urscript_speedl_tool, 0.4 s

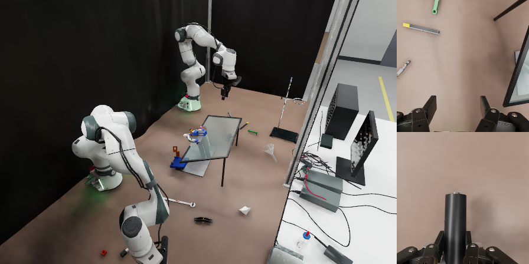R -199 1062 425, 7 100 0, 3 0 -100, 32. L 205 818 1550, -6 100 -5, -48 -8 -88, 65. Camera 1122, 0 60 80, 100 0 0

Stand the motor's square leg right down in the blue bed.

speedl(in_tool([0.039, -0.082, -0.071, 0.02, 0.13, -0.29]), a=5) # right
rq_move(255) # right
speedl(in_tool([-0.005, 0.111, -0.026, -0.21, -0.01, 0.05]), a=5) # left
rq_move(69) # left
